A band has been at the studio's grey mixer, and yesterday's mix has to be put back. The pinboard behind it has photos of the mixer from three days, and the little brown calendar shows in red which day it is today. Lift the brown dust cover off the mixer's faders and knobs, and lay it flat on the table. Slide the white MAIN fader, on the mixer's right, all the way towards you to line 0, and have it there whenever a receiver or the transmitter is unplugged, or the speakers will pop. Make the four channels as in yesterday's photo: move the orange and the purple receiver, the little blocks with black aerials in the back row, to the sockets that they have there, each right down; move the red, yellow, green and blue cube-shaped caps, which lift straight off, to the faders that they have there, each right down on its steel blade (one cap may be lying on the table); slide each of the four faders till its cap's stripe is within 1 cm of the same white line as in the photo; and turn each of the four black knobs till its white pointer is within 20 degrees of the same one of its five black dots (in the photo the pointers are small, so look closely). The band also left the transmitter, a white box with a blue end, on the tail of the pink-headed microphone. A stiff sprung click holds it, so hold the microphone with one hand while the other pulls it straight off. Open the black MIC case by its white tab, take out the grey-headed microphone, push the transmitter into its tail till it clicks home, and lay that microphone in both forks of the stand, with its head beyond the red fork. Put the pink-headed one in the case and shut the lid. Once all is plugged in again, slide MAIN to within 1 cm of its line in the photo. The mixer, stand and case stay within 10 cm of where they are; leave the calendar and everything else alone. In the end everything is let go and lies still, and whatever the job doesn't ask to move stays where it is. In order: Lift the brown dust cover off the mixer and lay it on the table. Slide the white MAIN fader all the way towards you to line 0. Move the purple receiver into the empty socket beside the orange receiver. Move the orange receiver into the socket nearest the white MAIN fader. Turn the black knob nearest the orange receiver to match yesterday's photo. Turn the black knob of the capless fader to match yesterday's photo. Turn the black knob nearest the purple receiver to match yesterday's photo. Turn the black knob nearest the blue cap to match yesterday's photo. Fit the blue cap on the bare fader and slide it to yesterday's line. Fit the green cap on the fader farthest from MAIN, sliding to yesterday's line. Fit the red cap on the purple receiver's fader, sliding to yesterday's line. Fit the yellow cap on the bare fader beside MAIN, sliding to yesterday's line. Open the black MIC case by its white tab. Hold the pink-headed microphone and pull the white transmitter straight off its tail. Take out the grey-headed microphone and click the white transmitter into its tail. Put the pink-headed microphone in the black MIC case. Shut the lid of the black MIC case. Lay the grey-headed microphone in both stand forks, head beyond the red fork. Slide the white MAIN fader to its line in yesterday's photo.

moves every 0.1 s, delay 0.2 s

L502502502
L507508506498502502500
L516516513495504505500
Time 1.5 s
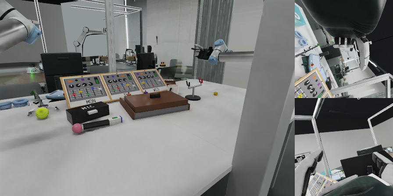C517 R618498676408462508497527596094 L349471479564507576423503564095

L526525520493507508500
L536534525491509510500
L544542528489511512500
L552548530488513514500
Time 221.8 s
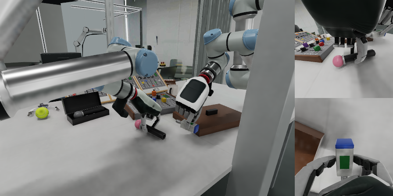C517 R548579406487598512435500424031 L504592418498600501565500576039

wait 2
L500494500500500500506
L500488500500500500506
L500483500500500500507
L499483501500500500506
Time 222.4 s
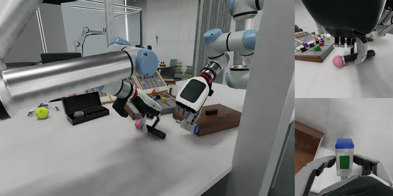C517 R548579406487598512435500424031 L504589418498600501565500576042

L500483501500500500507
L500482501500500500507
L500488501500500500505
L499495501
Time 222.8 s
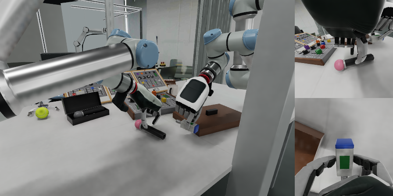C517 R548579406487598512435500424031 L504584418498600501565501576046

hold
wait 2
L493497504500497500500
L478488515499489501500
L458474529498479501500
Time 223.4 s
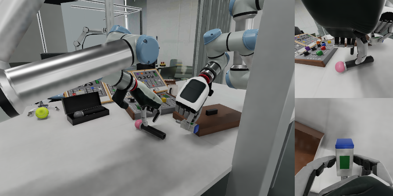C517 R548579406487598512435500424031 L504583418498600501564501576046

L440460540498470501500
L428449543499465500500
L424443539501464500500
L428443532503467499500
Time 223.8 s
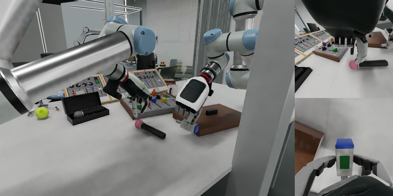C517 R548579406487598512435500424031 L484571430497600497535504593046

L441451523504473499500
L461466514503482499500
L483484506501492499500
L496495502
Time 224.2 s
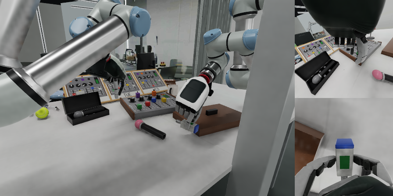C517 R548579406487598512435500424031 L461553440499600500500500600046

hold
hold
hold
L496504503500497500500
